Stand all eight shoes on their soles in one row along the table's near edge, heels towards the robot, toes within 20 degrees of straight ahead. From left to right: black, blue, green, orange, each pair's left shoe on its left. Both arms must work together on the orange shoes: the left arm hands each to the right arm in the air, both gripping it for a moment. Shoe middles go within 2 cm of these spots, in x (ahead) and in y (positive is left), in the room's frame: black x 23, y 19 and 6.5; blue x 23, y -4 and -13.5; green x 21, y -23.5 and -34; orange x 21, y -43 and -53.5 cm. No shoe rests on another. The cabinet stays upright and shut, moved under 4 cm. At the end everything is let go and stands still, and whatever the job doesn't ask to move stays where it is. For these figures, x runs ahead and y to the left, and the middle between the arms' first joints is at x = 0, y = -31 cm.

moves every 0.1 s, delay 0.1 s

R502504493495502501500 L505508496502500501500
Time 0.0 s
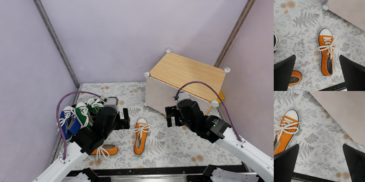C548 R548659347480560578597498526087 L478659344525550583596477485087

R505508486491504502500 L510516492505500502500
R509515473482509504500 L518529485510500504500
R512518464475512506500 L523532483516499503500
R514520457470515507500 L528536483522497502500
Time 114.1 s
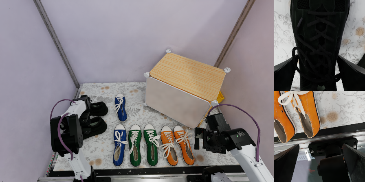C548 R585684313502594533599504484086 L412711353461591486469502595077

L499497499
L499497500
L499498500
L498498500
L498498500
L498498500
L499498500
L499498500
L499498500
L498498500
L498498500
L498499500
hold
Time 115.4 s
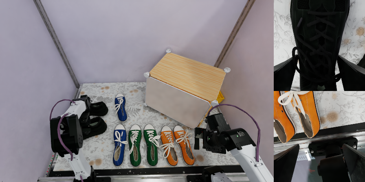C548 R585684313502594533599504484086 L412711353461591485469502595077

hold
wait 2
L500489501
L500478501
L497467499500506500490
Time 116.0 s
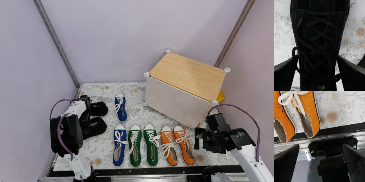C548 R585684313502594533599504484086 L412710352460591485469503595077

L493459499501513500490
L487467495502526500490
L482480489501536500490
L477494485499543500490
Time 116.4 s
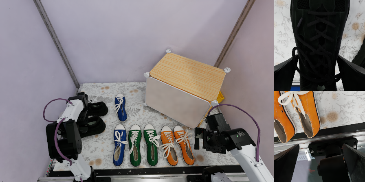C548 R585684313502594533599504484086 L411701350459591491481501598077

L478505485498547500490
L479509492499550499490
L481508499501552498490
L482506502504553498490
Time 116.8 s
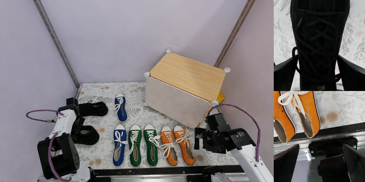C548 R585684313502594533599504484086 L404700339459591502519506598077

L482504505505554498490
L482504505506555498490
L482503506506556498490
L482503506507557499490
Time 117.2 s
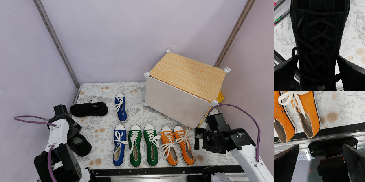C548 R585684313502594533599504484086 L399701332467593517558506581077

L482503506508557499490
L483502508509555499490
L484502508509553499490
L487502510509547499490
